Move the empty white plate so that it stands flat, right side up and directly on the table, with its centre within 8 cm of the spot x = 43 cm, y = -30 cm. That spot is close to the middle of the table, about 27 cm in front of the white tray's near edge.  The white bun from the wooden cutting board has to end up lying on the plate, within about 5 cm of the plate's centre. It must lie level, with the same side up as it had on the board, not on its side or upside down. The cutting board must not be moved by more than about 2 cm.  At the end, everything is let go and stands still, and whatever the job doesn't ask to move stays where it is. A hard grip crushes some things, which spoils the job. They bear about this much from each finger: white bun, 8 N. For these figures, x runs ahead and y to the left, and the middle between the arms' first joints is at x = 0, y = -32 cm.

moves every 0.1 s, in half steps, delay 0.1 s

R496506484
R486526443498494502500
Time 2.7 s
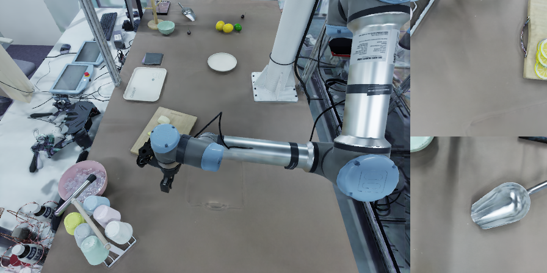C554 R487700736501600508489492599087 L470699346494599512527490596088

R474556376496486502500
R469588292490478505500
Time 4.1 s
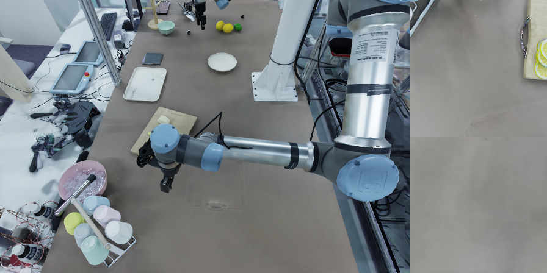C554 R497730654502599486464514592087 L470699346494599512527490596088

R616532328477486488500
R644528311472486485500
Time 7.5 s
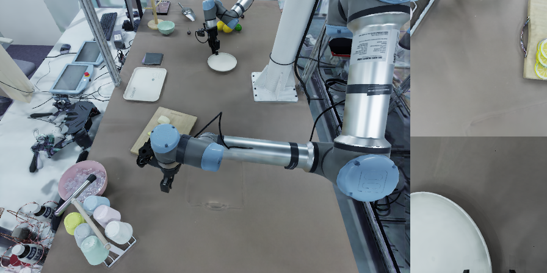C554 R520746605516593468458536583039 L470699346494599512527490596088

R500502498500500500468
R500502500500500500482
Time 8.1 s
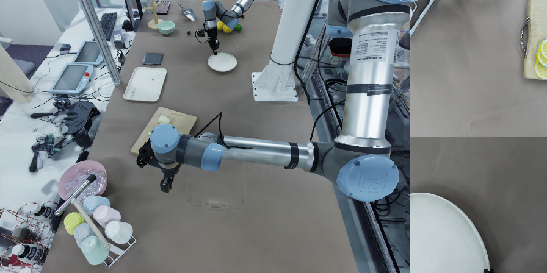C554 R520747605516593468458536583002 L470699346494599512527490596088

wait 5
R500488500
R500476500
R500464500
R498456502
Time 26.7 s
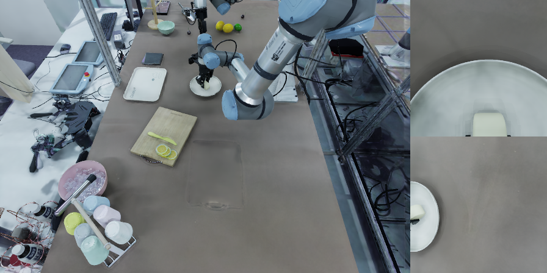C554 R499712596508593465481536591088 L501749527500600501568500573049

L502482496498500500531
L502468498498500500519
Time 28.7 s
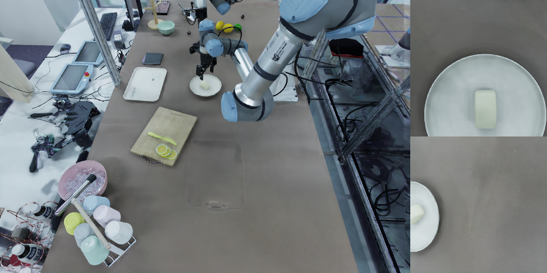C554 R499712596508593465481536591088 L504730525500600500568500573088

L498496498
hold
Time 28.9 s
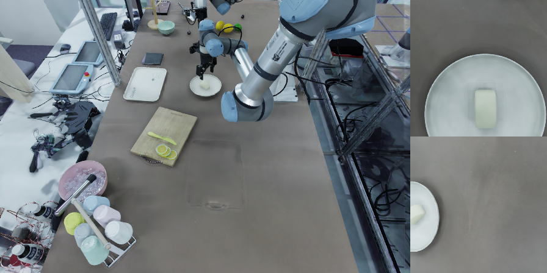C554 R499712596508593465481536591088 L504729525500600500568500573088

hold
hold
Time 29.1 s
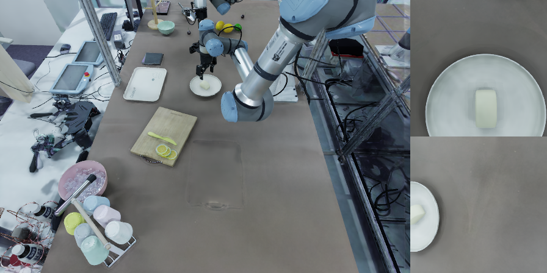C554 R499712596508593465481536591088 L503729525500600500568500573088

hold
hold
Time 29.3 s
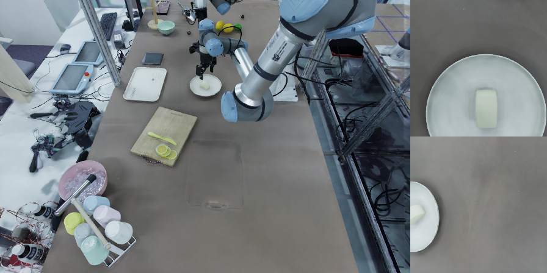C554 R499712596508593465481536591088 L503729525500600500568500573088

hold
hold
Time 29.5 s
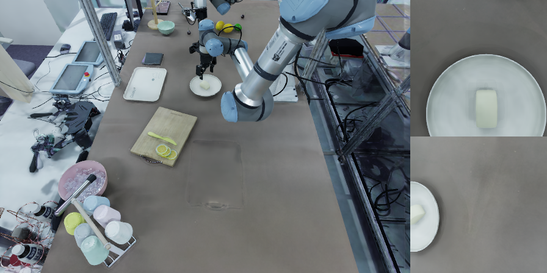C554 R499712596508593465481536591088 L503729525500600500568500573088

hold
hold
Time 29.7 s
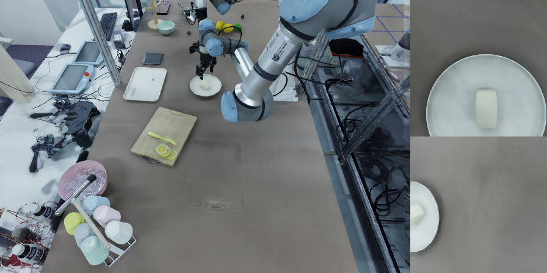C554 R499712596508593465481536591088 L503729525500600500568500573088

hold
hold
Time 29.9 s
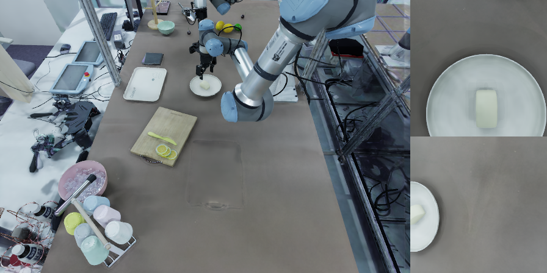C554 R499712596508593465481536591088 L503729525500600500568500573088

hold
hold
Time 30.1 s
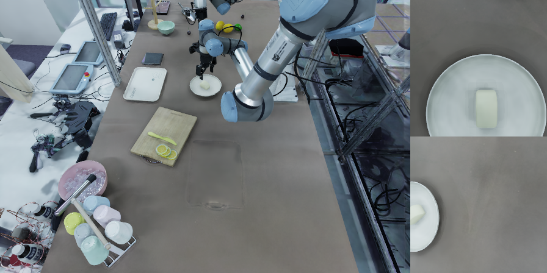C554 R499712596508593465481536591088 L503729525500600500568500573088

done
